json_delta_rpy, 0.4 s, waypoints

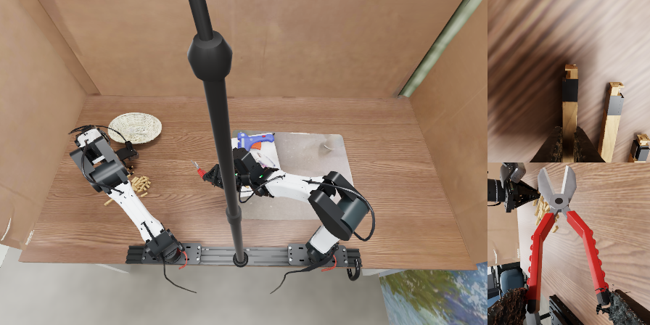R 230 119 146, 18 82 -54, 2 -55 -83, 53. L 323 515 16, -3 -2 -100, -71 -71 4, 7. Camera -173 -12 991, 49 2 -87, 1 -100 -1

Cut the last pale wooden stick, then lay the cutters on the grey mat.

{"right": {"position": {"x": 34.5, "y": -126.2, "z": 0.6}, "rotation": {"roll": -4.8, "pitch": -21.9, "yaw": -10.4}, "grip": 0.55}, "left": {"position": {"x": 3.0, "y": -2.0, "z": -2.3}, "rotation": {"roll": 0.4, "pitch": -0.4, "yaw": -0.5}, "grip": 0.22}}
